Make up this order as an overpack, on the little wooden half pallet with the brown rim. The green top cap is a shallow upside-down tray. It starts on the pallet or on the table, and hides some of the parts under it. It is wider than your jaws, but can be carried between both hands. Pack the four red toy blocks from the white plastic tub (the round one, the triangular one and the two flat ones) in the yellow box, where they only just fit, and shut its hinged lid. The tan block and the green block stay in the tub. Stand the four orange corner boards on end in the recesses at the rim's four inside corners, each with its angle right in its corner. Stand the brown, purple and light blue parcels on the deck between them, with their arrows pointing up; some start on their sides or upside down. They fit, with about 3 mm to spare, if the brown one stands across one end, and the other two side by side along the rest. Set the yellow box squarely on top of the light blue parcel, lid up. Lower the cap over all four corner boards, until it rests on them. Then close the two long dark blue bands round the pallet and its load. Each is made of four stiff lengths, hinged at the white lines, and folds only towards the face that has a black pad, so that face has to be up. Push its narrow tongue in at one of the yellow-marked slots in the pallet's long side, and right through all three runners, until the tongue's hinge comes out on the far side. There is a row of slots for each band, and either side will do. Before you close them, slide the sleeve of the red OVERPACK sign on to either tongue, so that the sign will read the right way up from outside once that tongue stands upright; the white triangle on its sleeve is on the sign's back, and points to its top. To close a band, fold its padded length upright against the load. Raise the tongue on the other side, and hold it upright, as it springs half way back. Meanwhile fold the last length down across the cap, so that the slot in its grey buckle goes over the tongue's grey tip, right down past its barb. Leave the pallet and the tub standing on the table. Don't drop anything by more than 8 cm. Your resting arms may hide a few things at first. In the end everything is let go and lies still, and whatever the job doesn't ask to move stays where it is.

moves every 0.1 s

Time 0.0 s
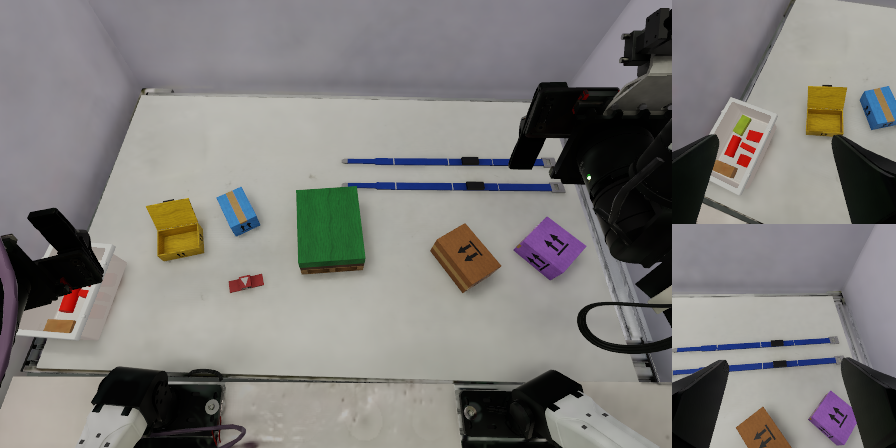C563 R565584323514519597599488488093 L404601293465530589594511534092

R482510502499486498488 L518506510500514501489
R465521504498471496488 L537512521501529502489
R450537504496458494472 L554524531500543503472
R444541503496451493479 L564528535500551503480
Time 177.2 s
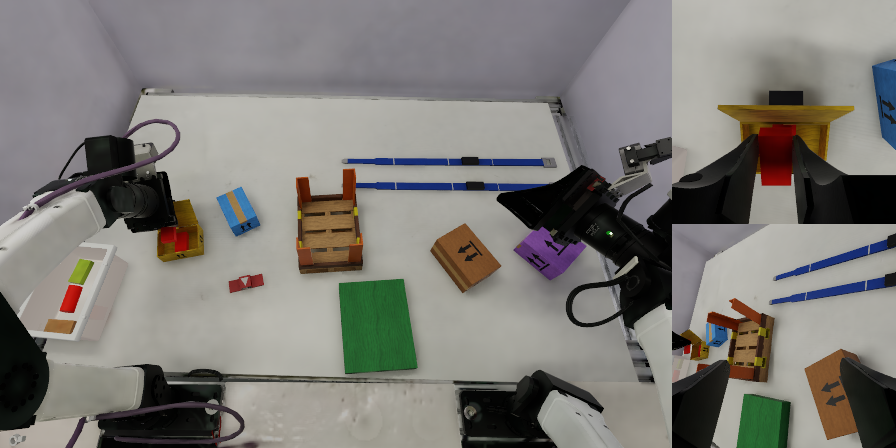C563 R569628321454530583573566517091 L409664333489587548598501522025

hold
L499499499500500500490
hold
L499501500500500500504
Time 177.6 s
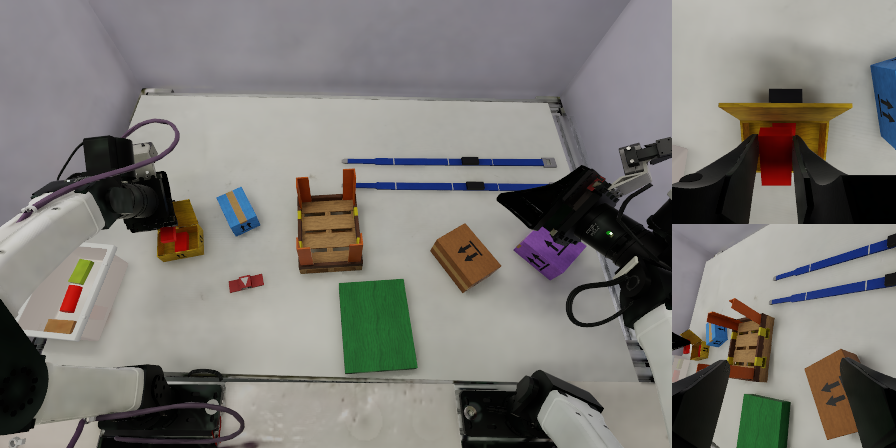C563 R569628321454530583573566517091 L409663333489586549598500521025

hold
L501504499
L503507498500500500490
L504509497
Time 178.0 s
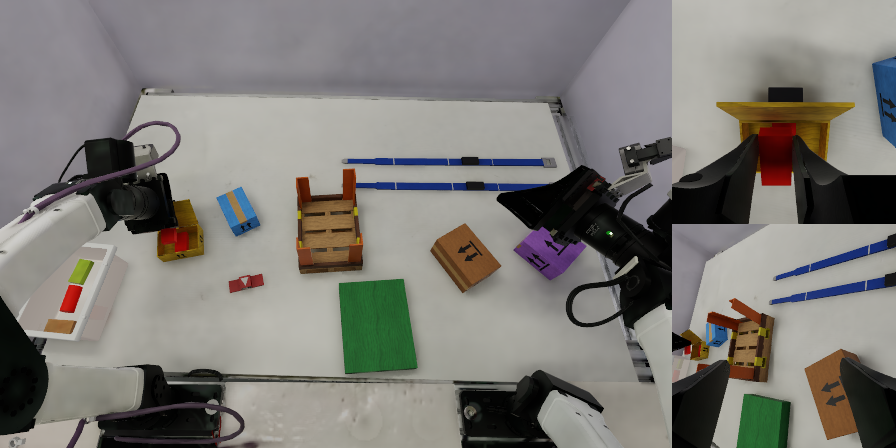C563 R569628321454530583573566517091 L409664332489587549598500521025

L505509498501500500504
L505508500
L505507501502500501500
L503505501502500501490
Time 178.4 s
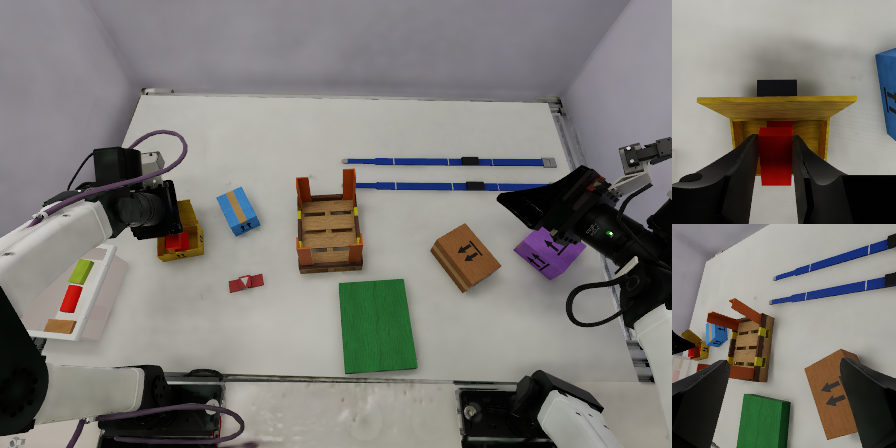C563 R569628321454530583573566517091 L411668331490587549598500520025

L502502502
L500500502501499501504
L499498503
L499498502
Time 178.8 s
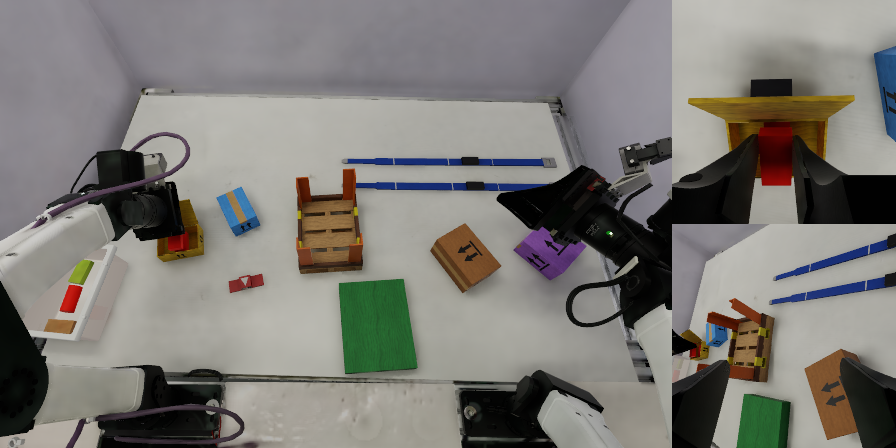C563 R569628321454530583573566517091 L411668331490587549598500519025

L499498502501499501490
L499498502
L499498502501499500504
L500498502
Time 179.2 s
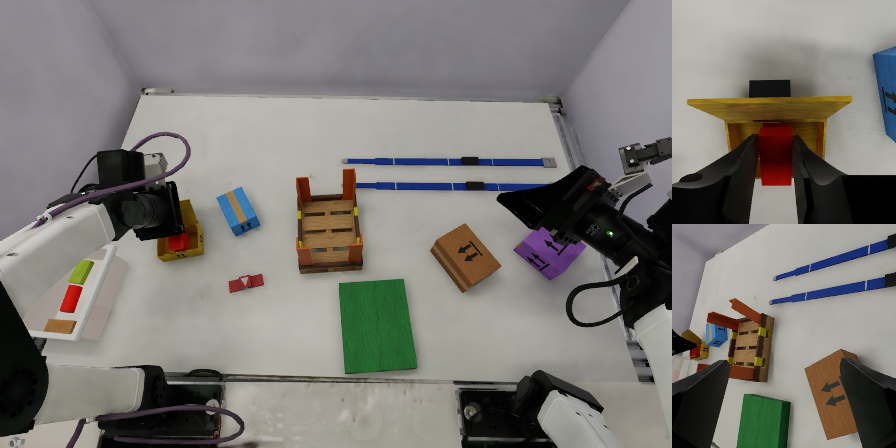C563 R569628321454530583573566517091 L411668331490586549598500519025

L499498501
L499498501
L499498501
L499499501
L499499501
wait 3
L498499501
L497499501500499500500
L497499501
L498499501
L498499501
L498499501
L498500501
L498500501
L498499501
L498499501
L498499501
hold
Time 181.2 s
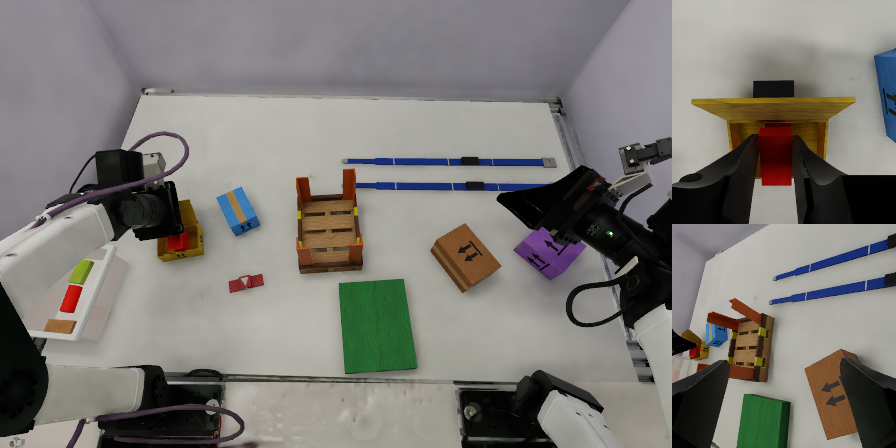C563 R569628321454530583573566517091 L411668331490586549598500520025

hold
L500500501500500500490
L500501500500500500504
hold
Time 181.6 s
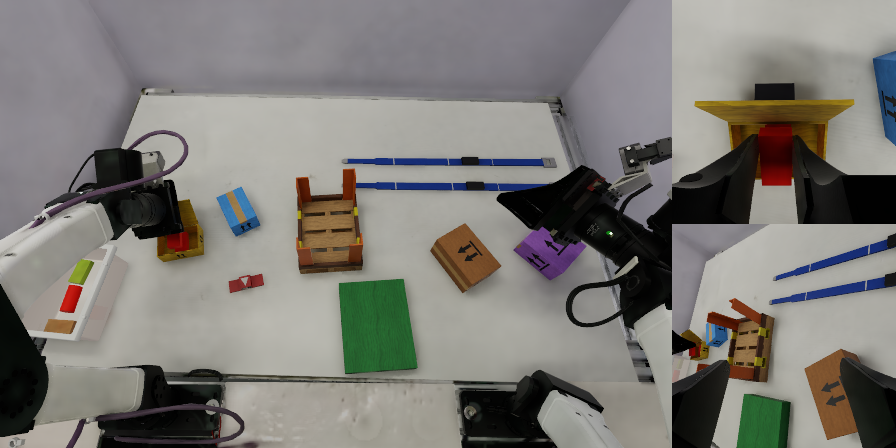C563 R569628321454530583573566517091 L411668332490586550598500520025

hold
L502504499
L504506499501500501500
L506508498502501501500
L507509498
L506513494
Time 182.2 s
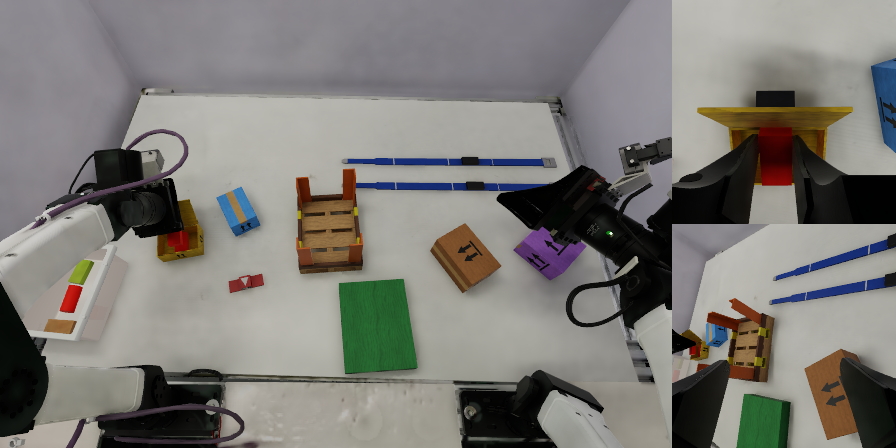C563 R569628321454530583573566517091 L410668333489585552598500521025

L506515492498501500500
L505517491497501500490
L505518490496501500490
L503517489496501500504
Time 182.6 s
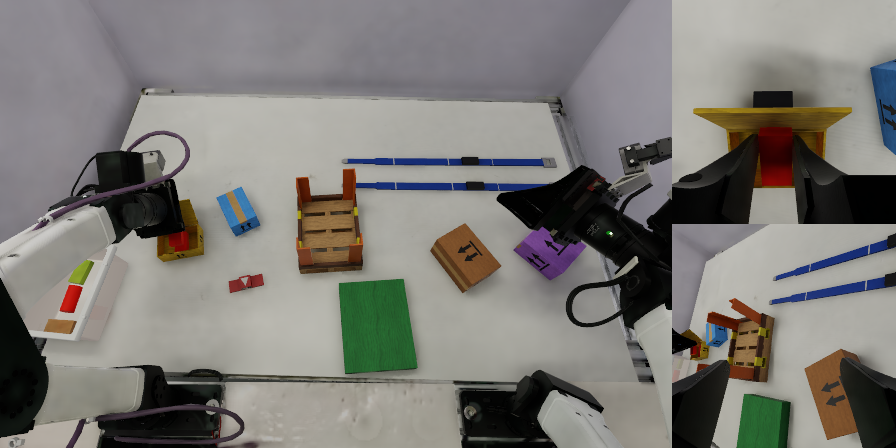C563 R569628321454530583573566517091 L411668333489584553598500521025

L502516489496501500500
L502515489496501500490
L503515490496501500490
L504515490496501500490
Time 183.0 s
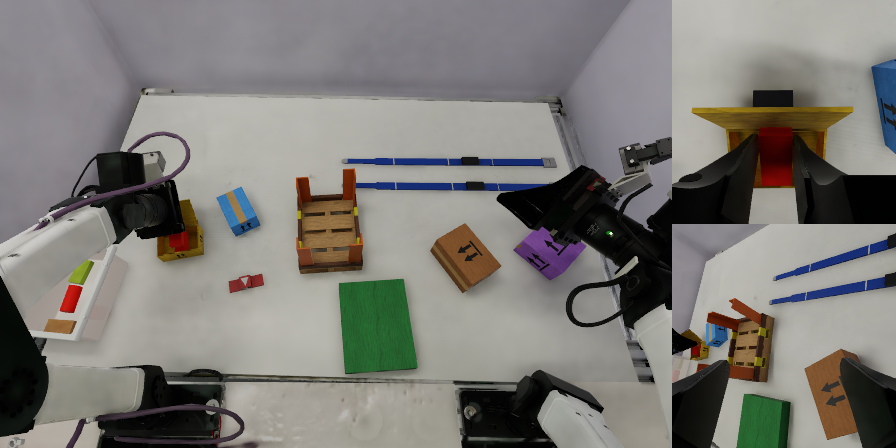C563 R569628321454530583573566517091 L411668333489584553598500521025

L504515490496501500490
L503515490496501500504
L503513490496501500500
L502508494497501500490
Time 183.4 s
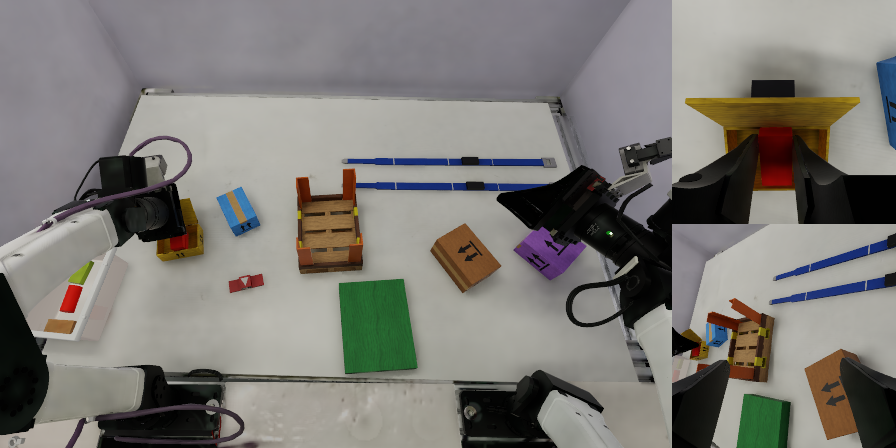C563 R569628321454530583573566517091 L411670332489584552598500521025

L502508493497501500490
L501508492496501500490
L502508492496501500490
L500500500500500500490
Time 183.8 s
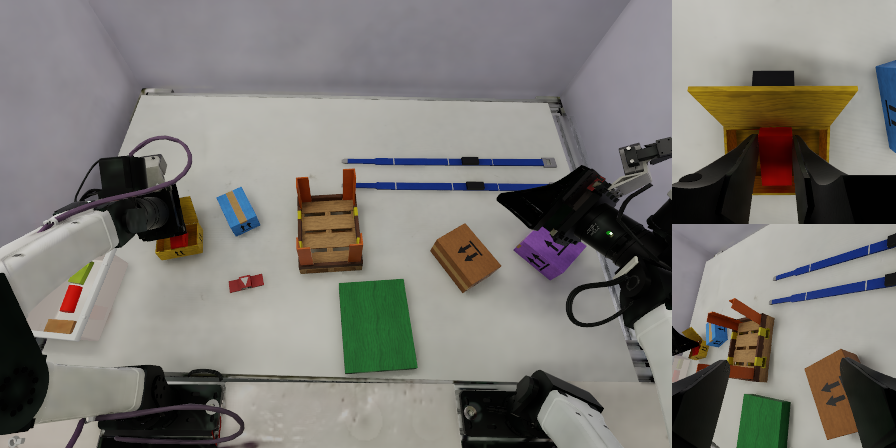C563 R569628321454530583573566517091 L410670333489584553598500521025

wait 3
L500495499
L500489499498500500490
L500483497
L501477496498500500504
L503471498498500500490
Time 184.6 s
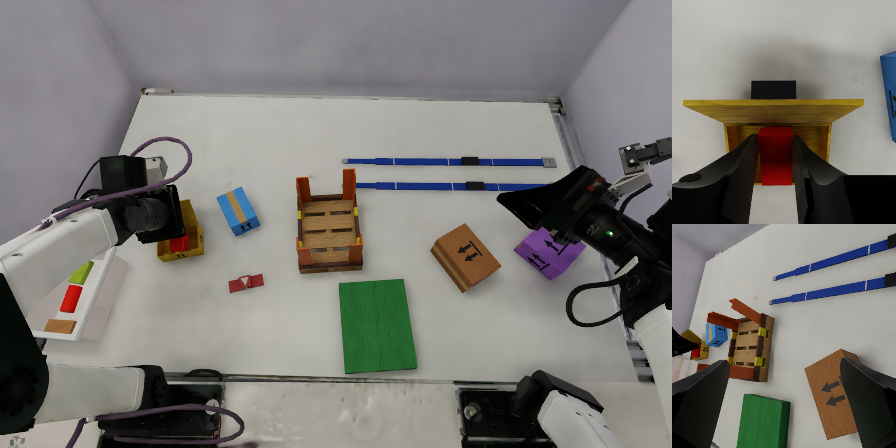C563 R569628321454530583573566517091 L411671330489587548598501521025

L505466502500500500493
L506458515502499500493
L507456523503498500493
L503465523504498500490
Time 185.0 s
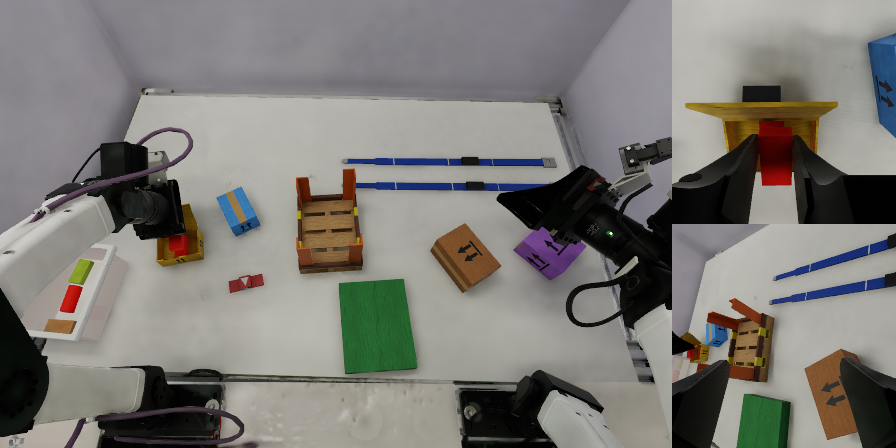C563 R569628321454530583573566517091 L413665331490589545598501519025

L499479518504498500490
L495492510503498500490
L494494509504499500490
L494494511506499500490
